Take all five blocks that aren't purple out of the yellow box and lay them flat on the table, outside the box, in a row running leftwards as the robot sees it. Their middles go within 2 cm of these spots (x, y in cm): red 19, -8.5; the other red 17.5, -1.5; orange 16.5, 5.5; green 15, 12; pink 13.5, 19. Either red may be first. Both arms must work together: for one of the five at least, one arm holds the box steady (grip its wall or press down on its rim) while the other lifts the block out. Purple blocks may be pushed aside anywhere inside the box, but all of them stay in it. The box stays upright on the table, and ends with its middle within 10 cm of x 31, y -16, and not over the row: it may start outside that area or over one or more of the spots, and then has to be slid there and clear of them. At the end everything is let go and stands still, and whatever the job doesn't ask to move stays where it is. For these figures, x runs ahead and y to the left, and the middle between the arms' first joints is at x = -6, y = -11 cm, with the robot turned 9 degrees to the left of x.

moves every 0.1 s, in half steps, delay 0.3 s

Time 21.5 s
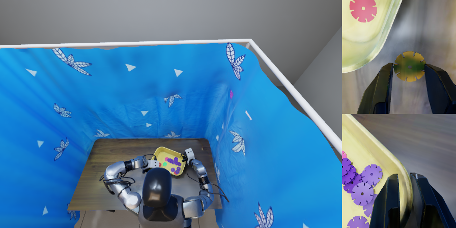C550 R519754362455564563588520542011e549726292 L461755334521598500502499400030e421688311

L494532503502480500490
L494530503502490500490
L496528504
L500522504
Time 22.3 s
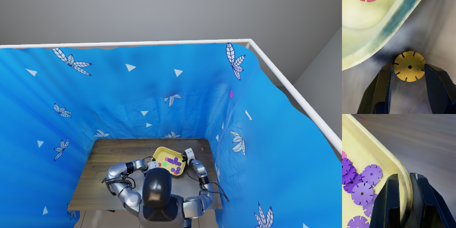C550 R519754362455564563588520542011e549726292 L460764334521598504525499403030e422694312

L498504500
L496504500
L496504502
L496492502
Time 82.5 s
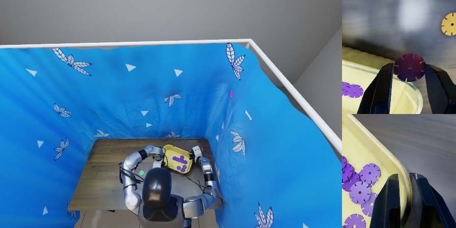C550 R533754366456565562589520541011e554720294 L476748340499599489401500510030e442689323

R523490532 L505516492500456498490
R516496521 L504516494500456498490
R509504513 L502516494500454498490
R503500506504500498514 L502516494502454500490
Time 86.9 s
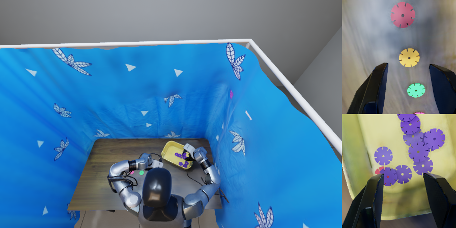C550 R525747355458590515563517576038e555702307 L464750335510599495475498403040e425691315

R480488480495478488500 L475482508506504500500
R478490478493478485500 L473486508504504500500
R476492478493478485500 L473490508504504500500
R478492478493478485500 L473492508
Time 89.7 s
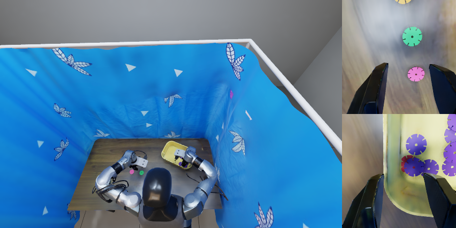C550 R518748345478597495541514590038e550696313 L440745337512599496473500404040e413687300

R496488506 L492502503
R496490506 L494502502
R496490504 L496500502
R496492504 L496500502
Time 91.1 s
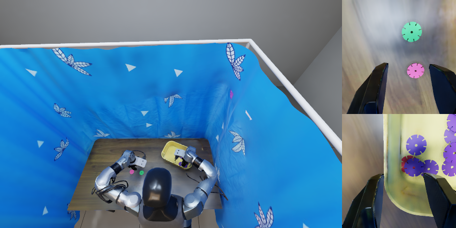C550 R518747345478597495541514590038e550695313 L439745337512599496474499404040e413687300

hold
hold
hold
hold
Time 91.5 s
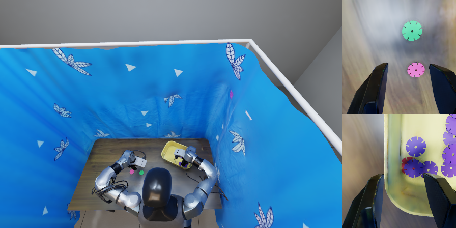C550 R518746345477597495541514590038e550695313 L438745338511599497473500404040e413687300

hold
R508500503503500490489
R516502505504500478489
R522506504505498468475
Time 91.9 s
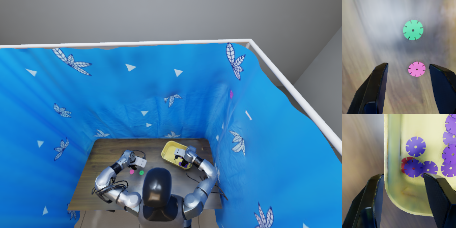C550 R518746345477597495541514590038e550695313 L438745338511599497473500404040e413687300

R524510504505498464481
R522520504502498470481
R518528503502498478490
R512544503501500486500
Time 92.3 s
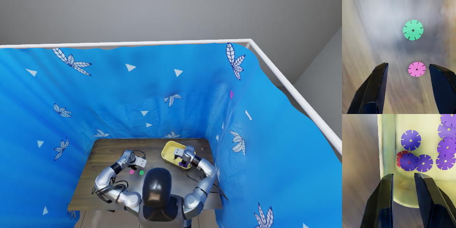C550 R520746346487599497542508590015e548694315 L438745338511599497473500404040e413687300

R510550503503500492500
R506552502
R504540504
R502532506
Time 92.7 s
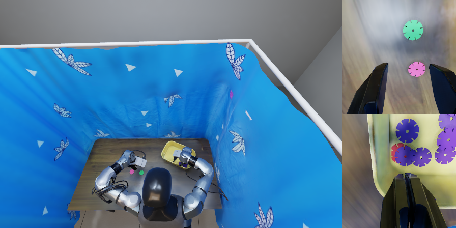C550 R521751346498600497542504591000e545695316 L438745338511599497473500404040e413687300

R502526504
R502524504
R502516504
R502516502
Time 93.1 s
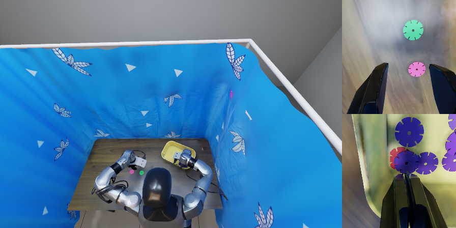C550 R522758346499600497542503591000e544700316 L438745338511599497473500404040e413687300

R500516502
R500520500
R502518502
R502514502
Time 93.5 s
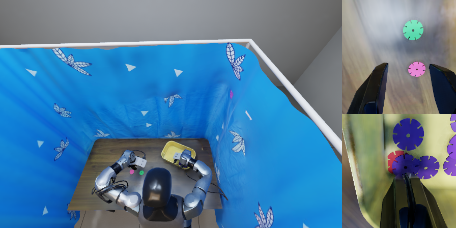C550 R522760346499600497542503591000e544701316 L438745338511599497473500404040e413687300

R500508502
R500506500
R500504500
R500504500
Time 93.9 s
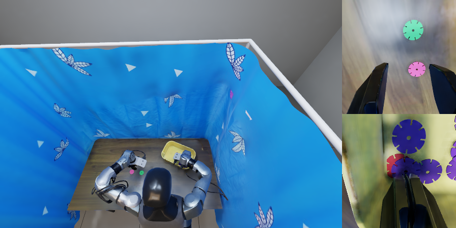C550 R522762346499600498543503590000e543703315 L438745338511599497473500404040e413687300

R500504498
R500504500
R500504500
R502504500
R502504500
R502504500
R502504500
R502504500
R502504498
R500504498
R500504498
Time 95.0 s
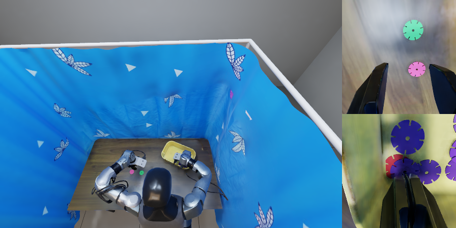C550 R522762346499600498542502591000e543703315 L438745338511599497473500404040e413687300

R500504498
R500504498
R500504498
hold
R500506500
R500510498
R500512500
R502512500
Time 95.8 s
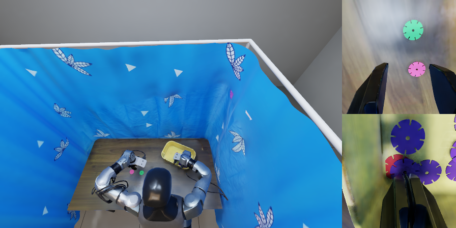C550 R522763346500600498542502591000e543703315 L438745338511599497473500404040e413687300

R502510502
R502508502
R502510502
R500500500
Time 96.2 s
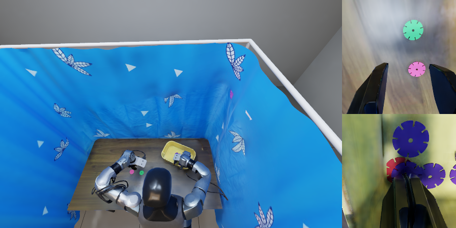C550 R522765346500600498542502591000e543704315 L438745338511599497473500404040e413687300

hold
hold
hold
R502506494
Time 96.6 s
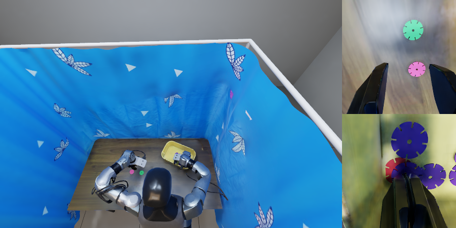C550 R522765346499600498542502591000e543704315 L438745338511599497473500404040e413687300

R503512490496502500500
R517512515
R533510543
R538510551
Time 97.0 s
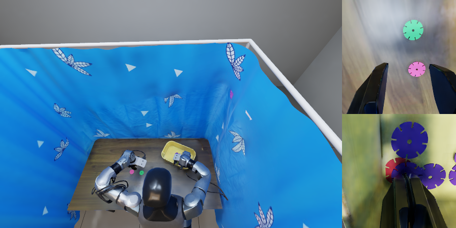C550 R522765346500600499542501591000e542704315 L438745338511599497473500404040e413687300

R533510533
R523510510
R516500505
R511490507502500496500
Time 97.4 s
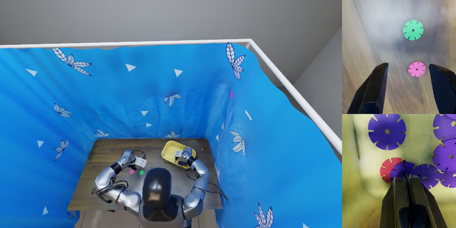C550 R524765353497600497542504591000e540703317 L438745338511599497473500404040e413687300

R504474496502500496514
R493458487502498498506
R481448482500496500509
R478448478500496502505
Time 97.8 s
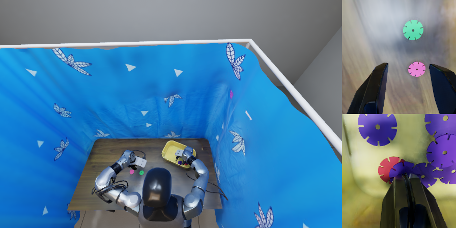C550 R526764354499600498542503591002e540702317 L438745338511599497473500404040e413687300

R478448476500496502518
R478448474498498502514
R476446476498498502526
R480448476498498502520
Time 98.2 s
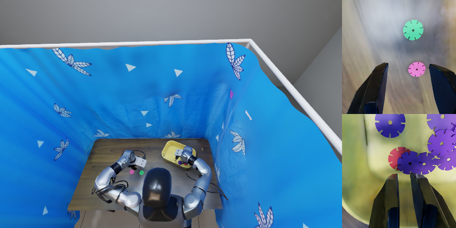C550 R525756351501600499540501592015e543698317 L438745338511599497473500404040e413687300

R487466483498498502510
R493484489
R496496496
R498496500
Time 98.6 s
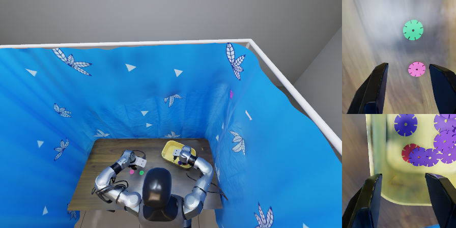C550 R522748348501600499538501593043e544693317 L438745338511599497473500404040e413687300

R498496500
R498496500
R498496500
R498496500
R498496500
R500496502
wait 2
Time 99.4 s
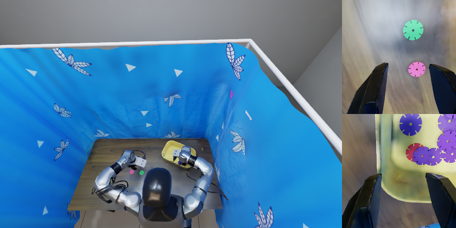C550 R521747347500600498537502593043e544692317 L438745338511599497473500404040e413687300

R512518519502490500479
R523536536502478500479
R523536534500480500488
R525532536502480498484
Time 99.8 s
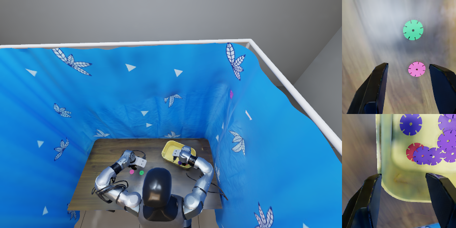C550 R521747347500600498537502593039e544692317 L438745338511599497473500404040e413687300

R521532532502480498486
R518528524500484498493
R515524517500488498500
R511524513500490498500
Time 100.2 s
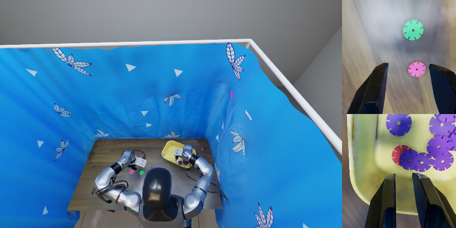C550 R524752352499600498526502597012e544694317 L438745338511599497473500404040e413687300

R509528509500494498494
R508526505500498498494
R506522502
R504520502
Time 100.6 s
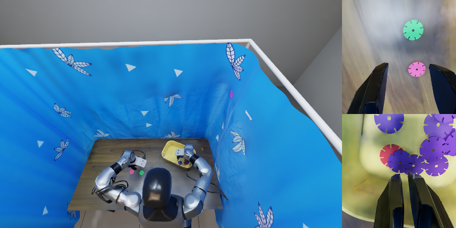C550 R526757355499600498518502598003e543697317 L438745338511599497473500404040e413687300

R504520502
R506520502
R506516500
R504510500
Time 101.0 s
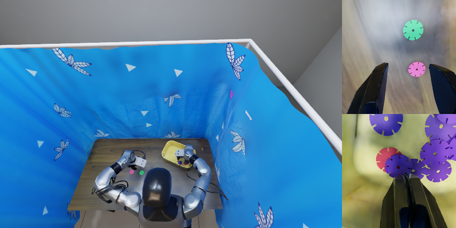C550 R526760356499600498518502598000e542699317 L438745338511599497473500404040e413687300

R504506500
R504504500
R504504500
R504504500
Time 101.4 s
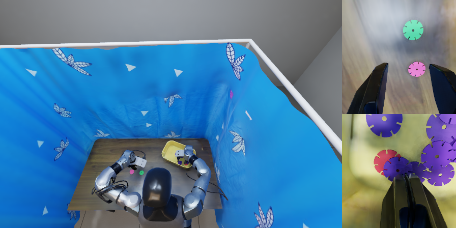C550 R526762356499600498518502598000e542700317 L438745338511599497473500404040e413687300

R504504500
R502504498
R502504498
R502504498
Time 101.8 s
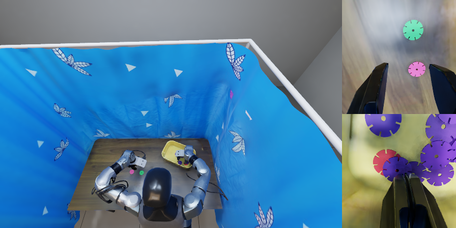C550 R527762356499600498518502598000e542700317 L438745338511599497473500404040e413687300

R504504498
R504504500
R504504500
R504504498
R502504498
R502504498
R504504500
R504504500
R504504498
R504504498
R502502498
R504502498
R504504498
R504502500
R504502500
R504504500
R506508498
R506514498
R506514498
R506512500
R504512500
R504514500
R504514500
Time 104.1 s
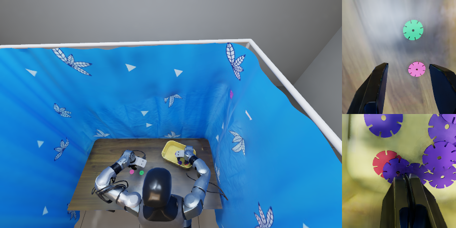C550 R527764356499600498518502598000e541701317 L438745338511599497473500404040e413687300

R506512498
R500500500500500500500
hold
hold
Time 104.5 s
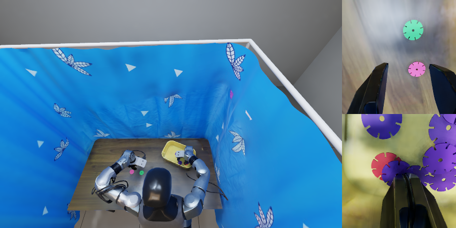C550 R527765356499600498518502598000e541701317 L438745338511599497473500404040e413687300

hold
R502508494
R503514490498500500500
R520512506
R536512523
R534512521
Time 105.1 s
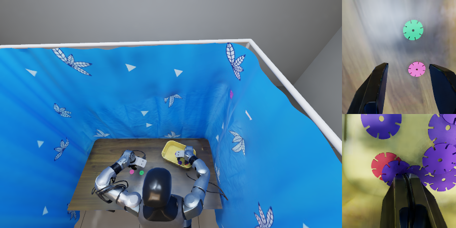C550 R527765356499600498518502598000e541701317 L438745338511599497473500404040e413687300

R529512510
R518500501
R514490503
R503474492500494496514
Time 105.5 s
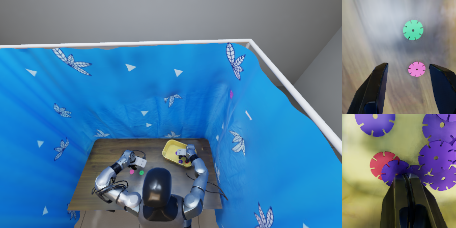C550 R529765359496600498517503598000e539702318 L438745338511599497473500404040e413687300

R489458485500488496506
R476450478500482498508
R468450475500480500505
R472452474500480500519
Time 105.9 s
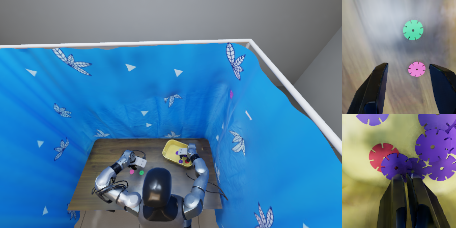C550 R531762359498600498517502598006e540700317 L438745338511599497473500404040e413687300

R470452471498480500515
R470452473498480500526
R472450474498482500519
R481468482500488500510
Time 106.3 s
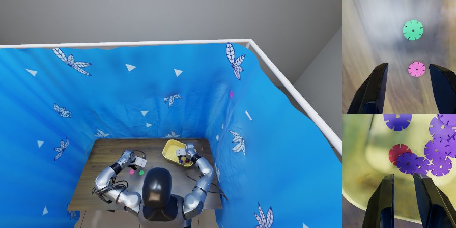C550 R527753356499600499506502600021e545694316 L438745338511599497473500404040e413687300

R491486489e500482500
R496498496e498488502
hold
R498502498
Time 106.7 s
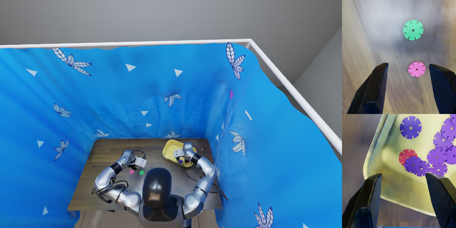C550 R523746352500600499496501600043e547690316 L438745338511599497473500404040e413687300

hold
hold
hold
R502526504500496500469
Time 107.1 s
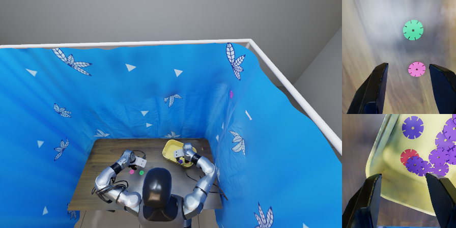C550 R523746352500600498496502600043e547689316 L438745338511599497473500404040e413687300

R505550506500492500469
R509552507498490500481
R509538507500492498491
R509528507502494498494
R506532504502496498492
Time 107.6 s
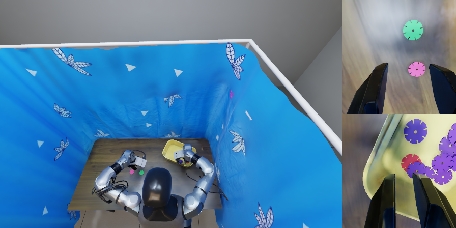C550 R523751351499600497493503600015e547691316 L438745338511599497473500404040e413687300

R506532502
R504530502
R504524502
R504520502
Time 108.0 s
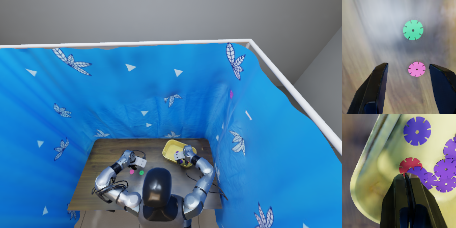C550 R524757352499600497490502599000e546694316 L438745338511599497473500404040e413687300

R504518500
R504520500
R504520500
R504518500
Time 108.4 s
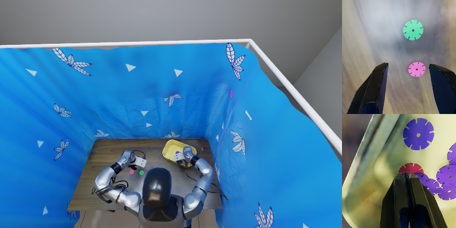C550 R524760353499600498490502599000e545696316 L438745338511599497473500404040e413687300

R504512498
R504506498
R504504498
R504504498
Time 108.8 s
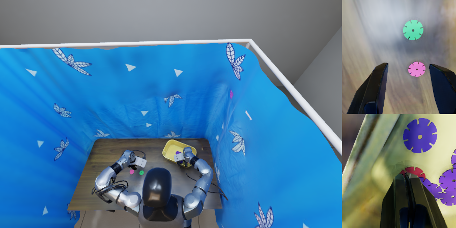C550 R524763353499600498490502599000e544698316 L438745338511599497473500404040e413687300

R504504498
R504504498
R504502500
R502502500
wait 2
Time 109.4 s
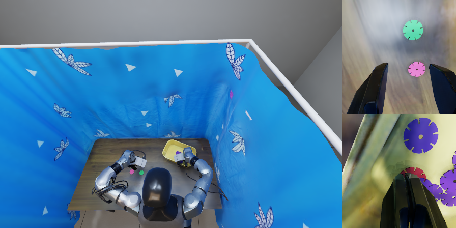C550 R524763353499600498490502599000e544698316 L438745338511599497473500404040e413687300

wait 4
R502508498
R504512496
R504514498
R502512500
R500510502
R500508502
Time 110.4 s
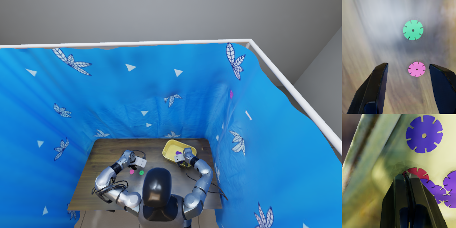C550 R525765352500600498490502599000e544699316 L438745338511599497473500404040e413687300

R500500500
hold
hold
hold
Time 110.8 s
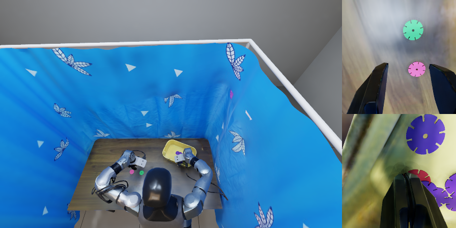C550 R525766352500600497490503599000e544700316 L438745338511599497473500404040e413687300

R500508494498500500500
R501514488
R474512498
R443510507
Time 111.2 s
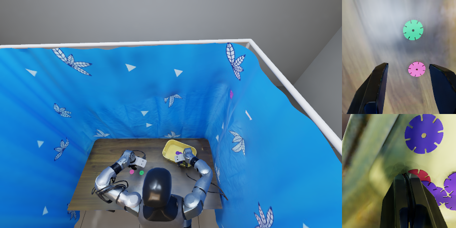C550 R525766353500600498490502600000e544700316 L438745338511599497473500404040e413687300

R439510511
R433512511494498502500
R429512512494500502500
R435510513
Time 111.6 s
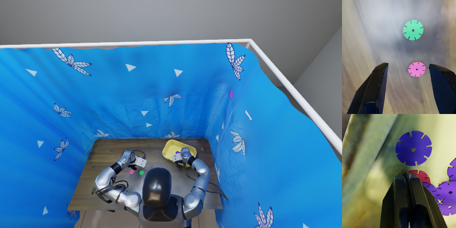C550 R520766354501600499491501600000e539700318 L438745338511599497473500404040e413687300

R464510501
R487510493
R492500495
R492488501500498502500
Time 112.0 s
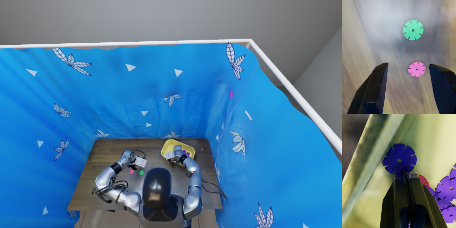C550 R509766358501600499491502600000e528702320 L438745338511599497473500404040e413687300

R494464503500492502514
R498442506500488502508
R502430506500486502517
R500430504498484502512
